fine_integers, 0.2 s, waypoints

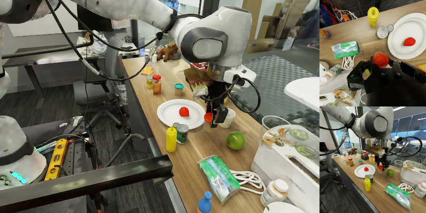R 675 -141 106, -2 0 -100, 23 97 0, 52. Camera 361 -532 505, 25 77 -59, 95 -31 0
67474,-14114,10558,-3601,-31036,43,5168

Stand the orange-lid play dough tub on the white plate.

68218,-9996,9756,-2525,-31249,24,1141
